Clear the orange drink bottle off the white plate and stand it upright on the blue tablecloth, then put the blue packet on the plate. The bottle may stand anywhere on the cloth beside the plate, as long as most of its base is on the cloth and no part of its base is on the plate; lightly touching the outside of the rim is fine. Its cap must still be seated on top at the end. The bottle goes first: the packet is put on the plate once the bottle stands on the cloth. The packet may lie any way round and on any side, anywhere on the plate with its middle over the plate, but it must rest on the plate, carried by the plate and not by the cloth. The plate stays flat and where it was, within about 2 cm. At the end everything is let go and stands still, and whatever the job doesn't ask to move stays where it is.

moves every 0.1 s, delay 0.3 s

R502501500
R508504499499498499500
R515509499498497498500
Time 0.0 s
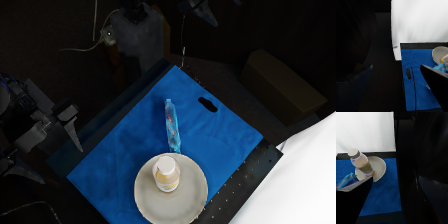C567 R447641284552566446428500431086 L536637375555562445429501430087

R522513499497495496500
R527516501496494495500
R531519503495493495500
R533522507495492494500
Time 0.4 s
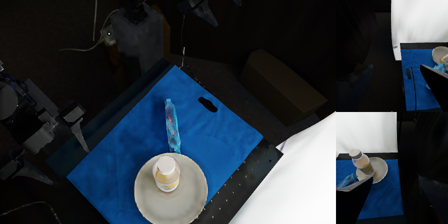C567 R452643284555564447430500428086 L536637375555562445429501430086

R533523510495491494500
R531523513495491493500
R528522516495491493500
R524522519495491493500
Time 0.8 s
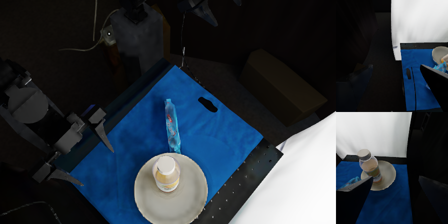C567 R465653286566555449439501421086 L536637375555562445429501430086

R520519519496492494500
R516516519497493495500
R511513516497495495500
R508510513498496496500
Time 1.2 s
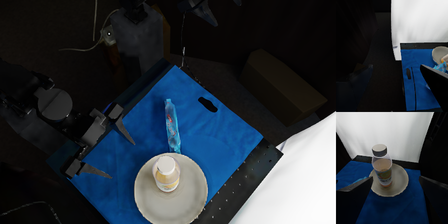C567 R475662293577545455450500414086 L536637375555562445429501430086

R504506507499497498500
R502502503
hold
hold
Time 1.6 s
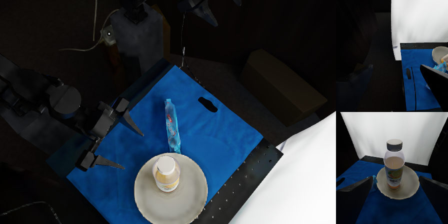C567 R479666298582540459455500411086 L536637375555562445429501430086

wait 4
R504502497
R509505494
R512505493
R512506493499501500500
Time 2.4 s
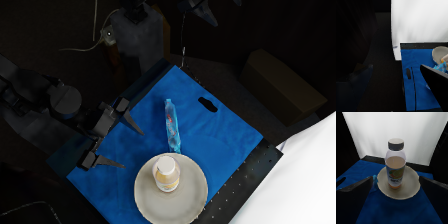C567 R479666298582540459455500411086 L536637375555562445429501430086

R512506494
R512506494
R508503496
R508503496
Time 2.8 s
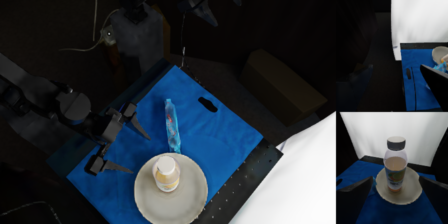C567 R484669295582540458455500411086 L536637375555562445429501430086

R510505494
R512506493
R512506494
R512505494
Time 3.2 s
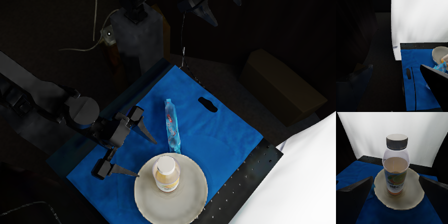C567 R488671293582540458455500411086 L536637375555562445429501430086

R512506494
R507504495
R507504495
R510504494
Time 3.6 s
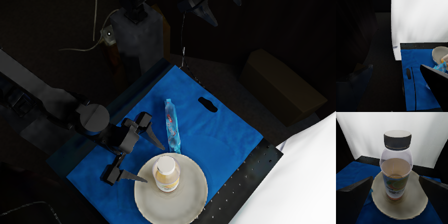C567 R492674291581540458455500411086 L536637375555562445429501430086

R512506494
R512506494
R512506494
R512506493
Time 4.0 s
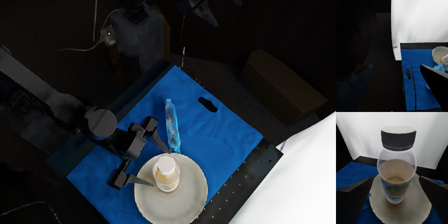C567 R496676289581540458455499411086 L536637375555562445429501430086

R507504496
R505502497
R505502497
R504501499500501499492
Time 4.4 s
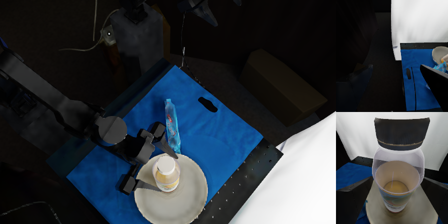C567 R500678286581540458455499411086 L536637375555562445429501430086

R502499500500501499492
R500500500500500500485
R500501500500500500485
R500501500500500500485
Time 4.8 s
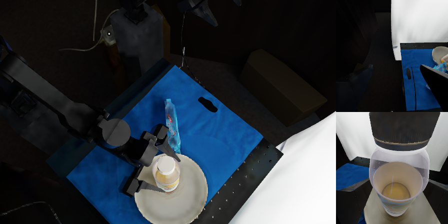C567 R501679286582540458454499411074 L536637375555562445429501430086

R500500500500500500485
R500500500500500500492
R500500500500500500485
R500500500500500500492
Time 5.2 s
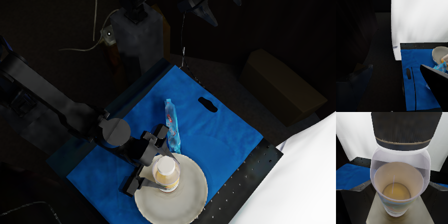C567 R502679286581540458454499411063 L536637375555562445429501430086

R500500500500500500492
R497490500500500500492
R495480501
R485469502
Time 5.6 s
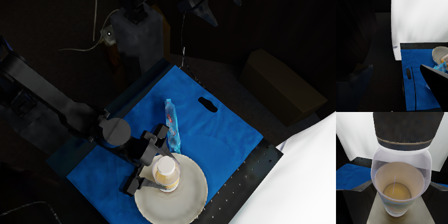C567 R502679286582540458454500411061 L536637375555562445429501430086

R476462503
R476467503
R481473503
R490485502
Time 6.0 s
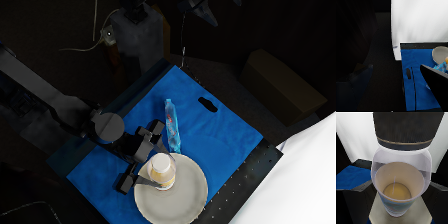C567 R496669286581540458454500411061 L536637375555562445429501430086

R497495501
hold
R501498500
R500498500
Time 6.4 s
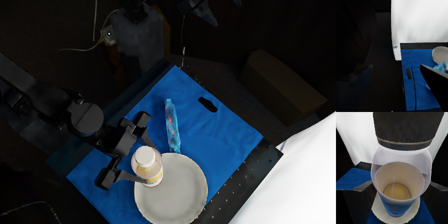C567 R491663287581540458454500411061 L536637375555562445429501430086

R500498500
R500498500
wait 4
R495501500
R482504500500503500490
R466510500500505501490
R454515502501507500490
R447519504500508500490
R446523507500508500490
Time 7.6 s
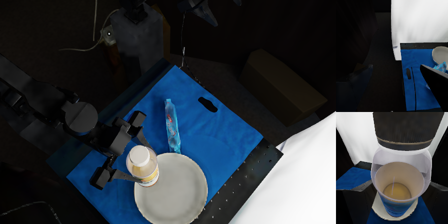C567 R485664287580540455451499413061 L536637375555562445429501430086

R450523508500508500490
R460520507501506500490
R475513504501504500490
R491505502
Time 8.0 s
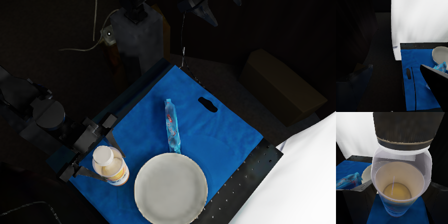C567 R466670289575540448443500418061 L536637375555562445429501430086

R498502501
hold
hold
hold
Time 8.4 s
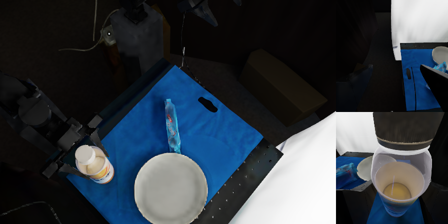C567 R457674291573540444439500421061 L536637375555562445429501430086

hold
R500506500
R501512501499500501490
R501516500
R500510500
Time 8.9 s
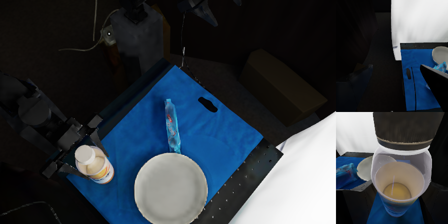C567 R457674290573540444439500421061 L536637375555562445429501430086

R500506499
R500504500
R500503500500500500525
R500502500500500500525
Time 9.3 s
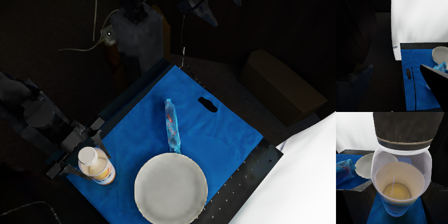C567 R457679291572540444439499421061 L536637375555562445429501430086

R500501500500500500518
hold
R499502500
R499502500
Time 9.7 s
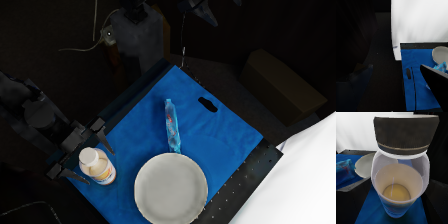C567 R458679291573539443439499421087 L536637375555562445429501430086

R493493506
R487484511
R478472516
R474464520501500501500
R474458520504500505500
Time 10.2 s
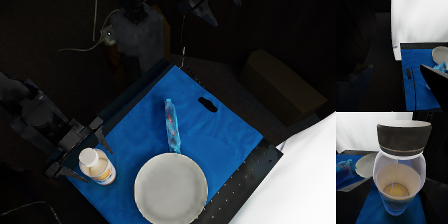C567 R455676293573540444439499421086 L536637375555562445429501430086

R476455519506500509500
R481460514507500509500
R486468511507500508500
R493483505504500505500
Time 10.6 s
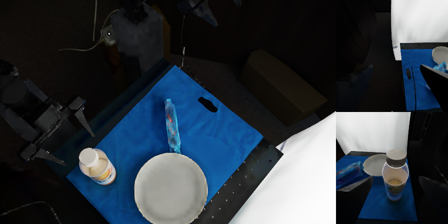C567 R445660300570547446439499421086 L536637375555562445429501430086

R498494502
hold
hold
hold
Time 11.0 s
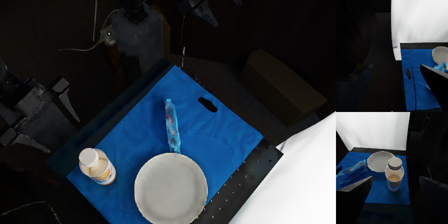C567 R442652303566555449439499421086 L536637375555562445429501430086

L497508487501504501500
L487529456503515502500
L468557423506529503500
L444579406508538503500
L425587413508540503500
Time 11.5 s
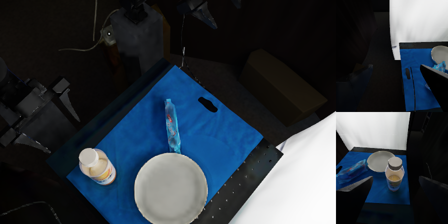C567 R442652303566555449439499421086 L535640371552563443426501433086

L423578436506535502500
L444552465504523502500
L476522487501509501500
L496503497
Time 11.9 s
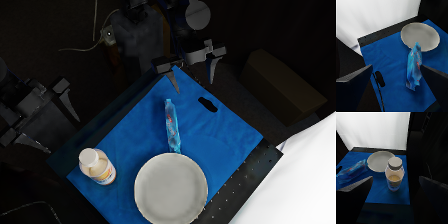C567 R442652303566555449439499421086 L509674335513572432402501482086

hold
hold
hold
hold
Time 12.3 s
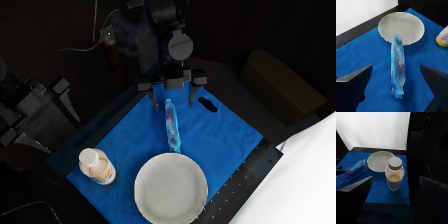C567 R442652303566555449439499421086 L503679331507573432400501491086

L499505497500500500496
L499510494
L499514493
L499514493
L500514493
L499509495
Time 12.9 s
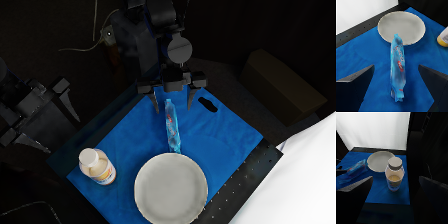C567 R442652303566555449439499421086 L503682330507573432400501490081

L499508495501501500495
L500510494501500500495
L500513492500500500491
L499514492
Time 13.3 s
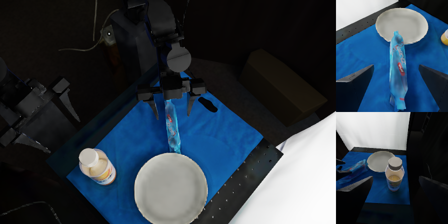C567 R442652303566555449439499421086 L502686328507573432400501491081

L498513492
L500509496
L500506497
L500505497
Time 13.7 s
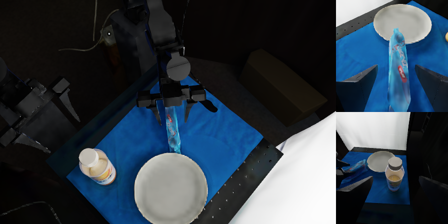C567 R442652303566555449439499421086 L502691325507573432400501491069

L500504497500500500495
L500501499500500500495
L500500500500500500490
L500500500500500500490
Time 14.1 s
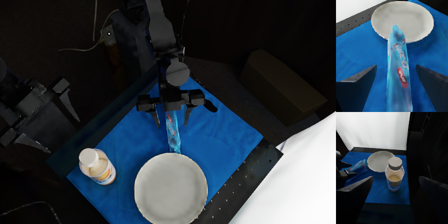C567 R442652303566555449439499421086 L502694323507573432400501491069

L500500500500500500490
L500500500500500500490
L500500500500500500495
L500500500500500500490
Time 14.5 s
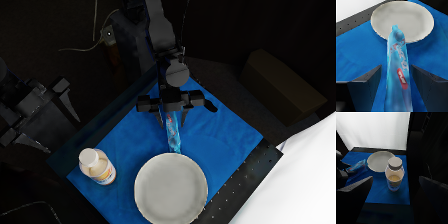C567 R442652303566555449439499421086 L502694323507573432400501491052

L500500500500500500490
L500500500500500500490
L500500500500500500490
L500500500500500500490
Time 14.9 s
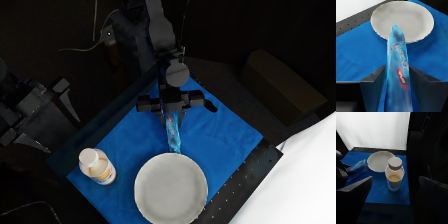C567 R442652303566555449439499421086 L502694323507573432400501491033

L500500500500500500490
L500500500500500500495
L500500500500500500495
L500491502500500500495
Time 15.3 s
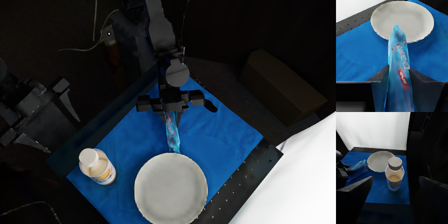C567 R442652303566555449439499421086 L502694323507573432400501491024

L500482504500500500505
L500468501
L500461498
L499465494
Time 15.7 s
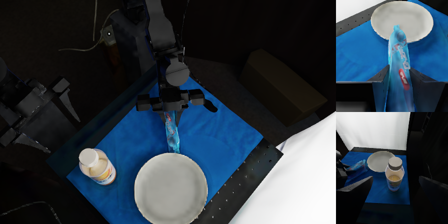C567 R442652303566555449439499421086 L502691324507574433400500491023

L499473492
L500486494
L500495497
hold
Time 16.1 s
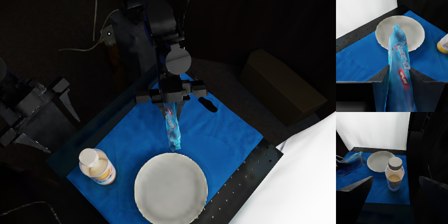C567 R442652303566555449439499421086 L502679322507573432400501491023

hold
hold
L500499498
L501498491
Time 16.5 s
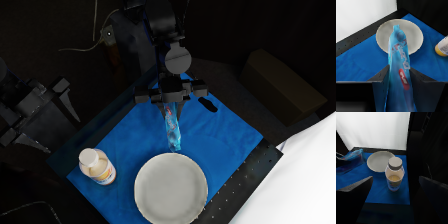C567 R442652303566555449439499421086 L502676321507573432400501491023

L502498481500501500500
L502498473
L501498466500502500500
L501499462500502500500
L500502459499503500500
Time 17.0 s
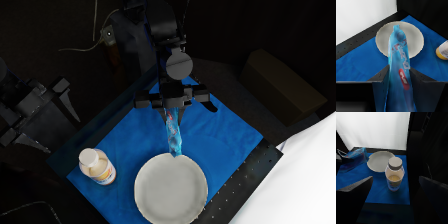C567 R442652303566555449439499421086 L502676316506574433400501491023

L499505458
L498507459500502499500
L497510463500502500500
L496511467500503500500
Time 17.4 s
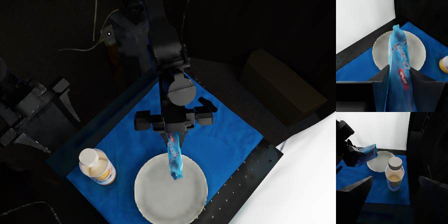C567 R442652303566555449439499421086 L503677301504573432400501494023

L496511472
L496510477
L496508483500501500500
L498505490
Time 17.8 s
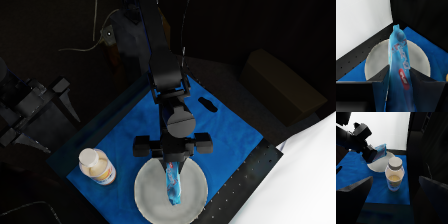C567 R442652303566555449439499421086 L502682285502574432400501498023

L499502496
hold
hold
hold
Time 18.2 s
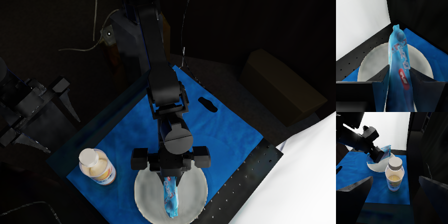C567 R442652303566555449439499421086 L500685280501574432400501499023

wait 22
L500506500
L500512500
L500515500500501500500
L501515500
L500516500
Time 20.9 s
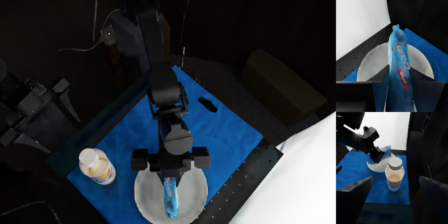C567 R442652303566555449439499421086 L500686280501574432400501499023

L500512500
L500507500
L500502500500501500537
L500502501500501500537
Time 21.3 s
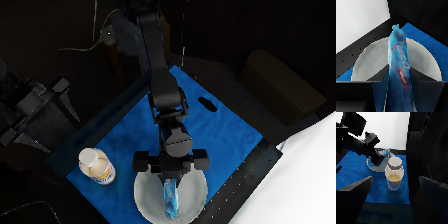C567 R442652303566555449439499421086 L501692280501574432400501499023

L500502501500500500525
hold
hold
hold
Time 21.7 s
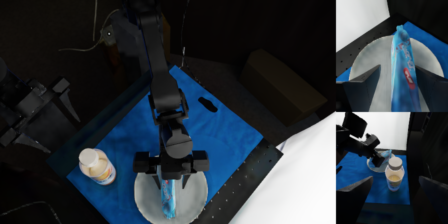C567 R442652303566555449439499421086 L500693280500573432400501500059

hold
hold
hold
L500490508500500500509
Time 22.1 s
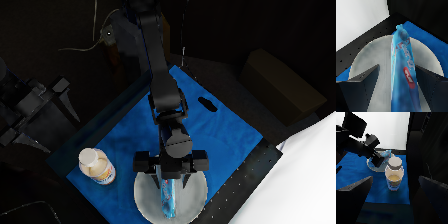C567 R442652303566555449439499421086 L500693281501573432400501500060

L500481517500500500509
L500468527498500500515
L499461534496500499509
L500457537494500499510
L499458537492500499500
L499465531492501499505
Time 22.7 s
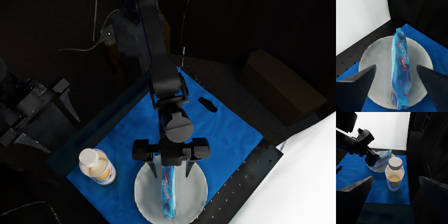C567 R442652303566555449439499421086 L500684288501572431400501499077

L499472525493501499500
L500485514497500499500
L499496504
hold
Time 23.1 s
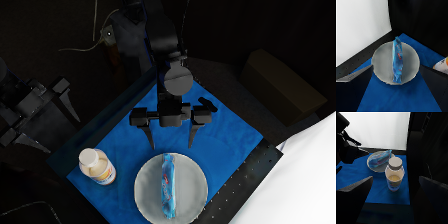C567 R442652303566555449439499421086 L501668302502565424400503499084

hold
hold
hold
hold
